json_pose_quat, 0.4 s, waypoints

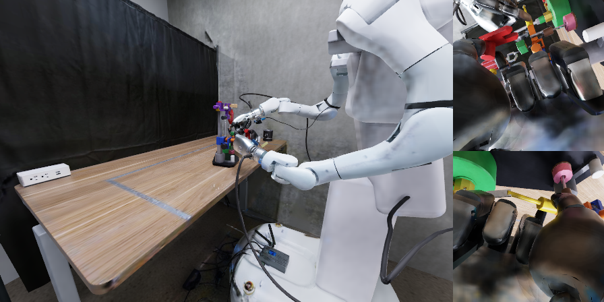R 470 -19 135, 1 50 -86, -99 -12 -8, 13, tips -19 -149 241, -19 -173 242, -5 -143 145, 21 -137 143, 37 -147 131. L 351 81 186, 26 -93 26, 95 19 -26, 13, tips -39 156 227, -40 181 227, -20 155 132, 0 156 130, 15 166 116. Camera 20 779 294, 52 -82 -26, -84 -54 0
{"right": {"position": [0.470, -0.019, 0.135], "rotation": [0.201, -0.731, 0.631, 0.166], "gripper": 0.013, "thumb": [-0.019, -0.149, 0.241], "index": [-0.019, -0.173, 0.242], "middle": [-0.005, -0.143, 0.145], "ring": [0.021, -0.137, 0.143], "little": [0.037, -0.147, 0.131]}, "left": {"position": [0.351, 0.081, 0.186], "rotation": [0.562, 0.300, 0.530, -0.560], "gripper": 0.013, "thumb": [-0.039, 0.156, 0.227], "index": [-0.040, 0.181, 0.227], "middle": [-0.020, 0.155, 0.132], "ring": [0.000, 0.156, 0.130], "little": [0.015, 0.166, 0.116]}}

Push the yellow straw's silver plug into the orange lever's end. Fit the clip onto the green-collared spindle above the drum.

{"right": {"position": [0.470, -0.018, 0.136], "rotation": [0.200, -0.734, 0.627, 0.166], "gripper": 0.032, "thumb": [-0.023, -0.142, 0.244], "index": [-0.021, -0.180, 0.244], "middle": [-0.005, -0.142, 0.145], "ring": [0.021, -0.138, 0.143]}, "left": {"gripper": 0.000}}
